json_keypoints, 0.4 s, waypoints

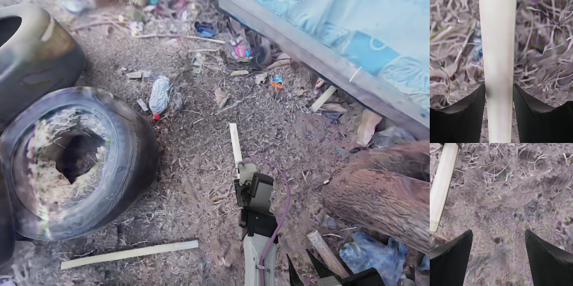R 190 -102 162, 87 -11 -48, -9 -99 6, 61. L 405 -23 62, 35 -6 -94, -19 -98 -1, 32. Camera 494 36 719, 21 -2 -98, -33 -94 -5
{"right": {"points": [85.2, -89.3, 220.4, 193.0, -62.0, 159.9, 186.1, -142.0, 165.0]}, "left": {"points": [362.9, -16.0, 174.7, 399.8, -48.8, 62.3, 409.6, 2.5, 62.7]}}

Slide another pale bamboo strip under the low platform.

{"right": {"points": [75.6, -51.0, 195.7, 186.1, -21.8, 141.0, 177.9, -103.0, 142.0]}, "left": {"points": [357.7, -44.7, 177.4, 403.9, -56.1, 66.8, 405.3, -36.2, 67.1]}}
